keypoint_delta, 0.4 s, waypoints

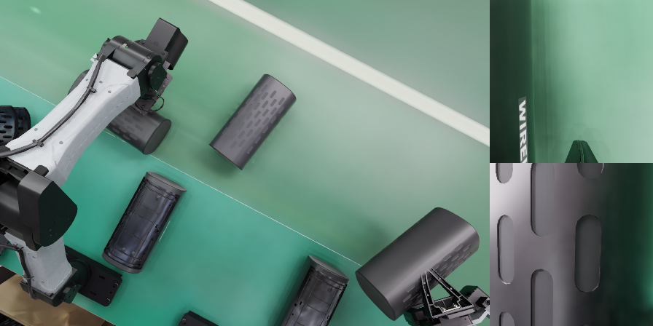R 321 539 -179, -25 33 91, 12 94 -31, 98. L -223 678 195, -34 93 14, 57 9 81, 0. Camera 715, 2 100 4, 100 -2 0

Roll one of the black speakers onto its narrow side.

R501501500504510496491480508 L491489488508501512493499491
